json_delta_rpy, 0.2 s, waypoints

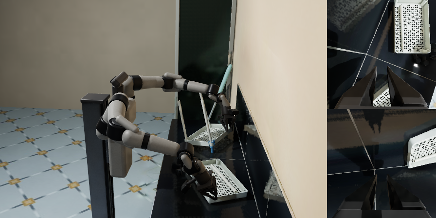R 541 -392 124, 52 8 -85, 1 99 11, 25. L 619 176 180, 18 -47 -87, -91 -41 3, 25. Base. Camera 497 -1553 925, -14 93 -34, 99 15 0

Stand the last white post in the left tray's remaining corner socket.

{"right": {"position": {"x": 0.0, "y": -0.1, "z": -0.1}}, "left": {"position": {"x": -4.3, "y": -43.8, "z": -28.9}, "rotation": {"roll": 6.6, "pitch": -0.5, "yaw": 3.8}, "grip": 0.27}}
